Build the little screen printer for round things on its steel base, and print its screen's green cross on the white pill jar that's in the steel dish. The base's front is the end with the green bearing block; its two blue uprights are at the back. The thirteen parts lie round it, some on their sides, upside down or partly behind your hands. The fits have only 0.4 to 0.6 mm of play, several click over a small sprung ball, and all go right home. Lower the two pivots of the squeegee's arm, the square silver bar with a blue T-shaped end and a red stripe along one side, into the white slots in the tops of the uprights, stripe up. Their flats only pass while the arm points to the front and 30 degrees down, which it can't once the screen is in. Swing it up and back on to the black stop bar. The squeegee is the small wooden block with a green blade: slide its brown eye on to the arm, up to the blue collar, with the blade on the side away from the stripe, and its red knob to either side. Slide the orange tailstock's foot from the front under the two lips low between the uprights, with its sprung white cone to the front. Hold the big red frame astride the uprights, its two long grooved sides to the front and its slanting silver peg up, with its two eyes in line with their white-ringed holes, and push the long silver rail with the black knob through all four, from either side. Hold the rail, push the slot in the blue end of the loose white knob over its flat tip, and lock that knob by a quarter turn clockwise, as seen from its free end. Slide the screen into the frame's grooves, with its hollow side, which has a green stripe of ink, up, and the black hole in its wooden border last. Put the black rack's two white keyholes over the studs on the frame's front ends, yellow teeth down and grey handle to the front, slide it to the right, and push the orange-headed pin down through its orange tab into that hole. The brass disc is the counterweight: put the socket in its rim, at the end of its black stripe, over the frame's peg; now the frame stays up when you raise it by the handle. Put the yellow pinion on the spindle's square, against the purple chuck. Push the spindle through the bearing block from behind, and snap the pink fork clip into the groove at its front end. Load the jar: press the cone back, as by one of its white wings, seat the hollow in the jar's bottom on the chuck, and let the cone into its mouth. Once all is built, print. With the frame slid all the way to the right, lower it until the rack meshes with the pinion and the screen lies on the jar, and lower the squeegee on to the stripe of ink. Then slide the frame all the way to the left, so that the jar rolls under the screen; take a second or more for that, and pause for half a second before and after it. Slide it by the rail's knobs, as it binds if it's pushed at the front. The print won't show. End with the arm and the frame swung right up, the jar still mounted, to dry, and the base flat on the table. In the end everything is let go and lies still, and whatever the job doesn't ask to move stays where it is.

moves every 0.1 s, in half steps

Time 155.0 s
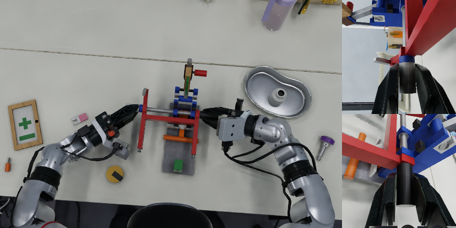C573 R518712316415541533508447585018e569685258 L481711320582506557498600492018e431691256

R504500500 L494500502
R504500500 L494500504
R504500500 L494500504
R504500500 L494500502
R504500500 L494500502
R504500500 L494500504
R504500500 L494500504
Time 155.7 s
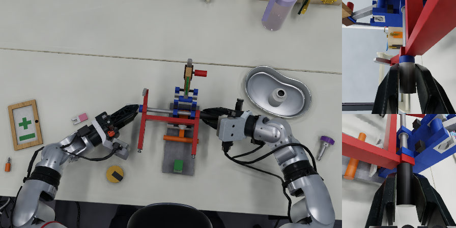C573 R518712315415540533508447585018e569685258 L481711319582506557498600492018e431691256

R504500502 L494500502
L496500502
R504500502 L496500502
L496500502
L496500502
L496500502
R504500502 L496500502
R504500502 L496500502
L496500502
L496500502
R504500502500502500514 L496500502500498500515
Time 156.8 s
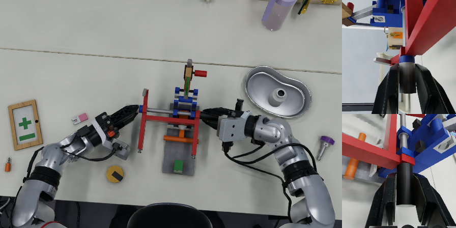C573 R519712315415540533508447585020e569685257 L480710320582506557498600493019e430691255

R504500502500502500514 L496500502500498500515
R506498498500500500510 L500496494500502500511
R504498492 L507498480496508500500
R525486483 L488486469498508500500
R543476474 L470474461498506498500
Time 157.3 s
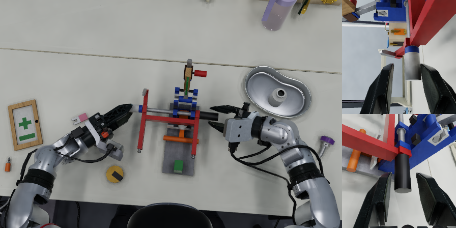C573 R524710314416541535509448585031e571684256 L476709318581507558497600493032e428688253

R543472470489502511500 L454462464496500490500
R532470468477506521500 L449454473491494484500
R517478479479504519500 L465466484493494484500
R517480479477506521500 L472474491491488478500
R521482473471508523500 L470482494485480473500
